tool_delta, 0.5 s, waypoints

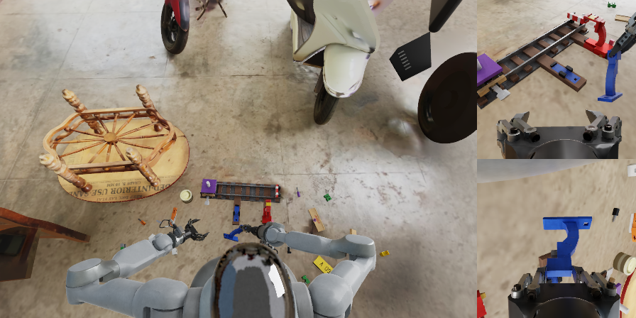R 15 1411 306, -50 81 30, -82 -55 13, 38. L -205 1390 311, 54 71 45, 64 0 -77, 89. Camera 1541, -1 88 47, 100 1 0

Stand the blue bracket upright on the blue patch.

R483523507485493432462 L500500500500500500501
